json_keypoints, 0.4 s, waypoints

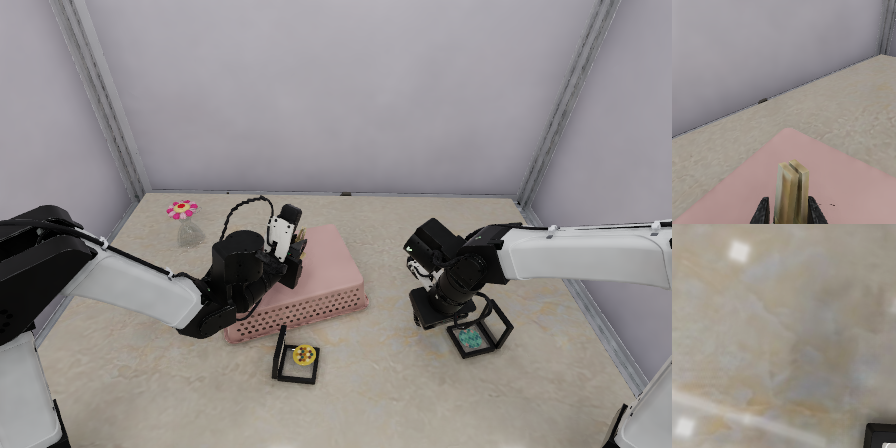R 266 -176 61, 29 9 -95, 33 -94 1, 41. L 372 78 156, 88 -44 -17, -46 -87 -14, 21. Camera -170 11 650, 77 -1 -64, 0 -100 2
{"right": {"points": [231.5, -187.0, 175.0, 256.0, -147.1, 60.5, 276.0, -204.7, 60.9]}, "left": {"points": [266.5, 130.9, 175.8, 362.7, 59.9, 152.9, 381.9, 96.0, 158.7]}}

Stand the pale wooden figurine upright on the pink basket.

{"right": {"points": [231.6, -187.2, 175.1, 255.9, -146.8, 60.5, 276.1, -205.0, 60.8]}, "left": {"points": [279.1, 138.7, 150.0, 388.9, 89.0, 145.0, 396.5, 111.4, 144.8]}}
